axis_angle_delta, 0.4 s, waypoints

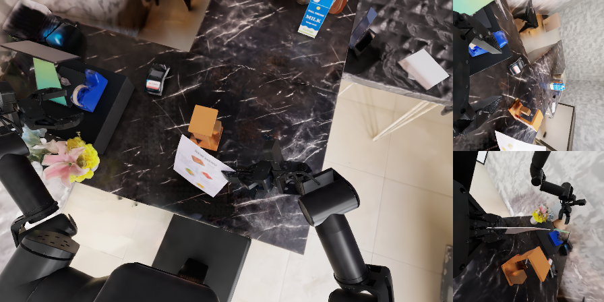R 348 6 276, -19 83 -52, 88 -8 -46, 2. L 376 560 296, 73 -37 -57, -46 -89 -1, 103. Camera 251 -36 1038, 21 9 -97, 38 -92 0

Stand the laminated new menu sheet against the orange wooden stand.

right position: 6.6 5.2 0.3; rotation: -0.37 -0.56 0.74 18.2; gripper: 0.0
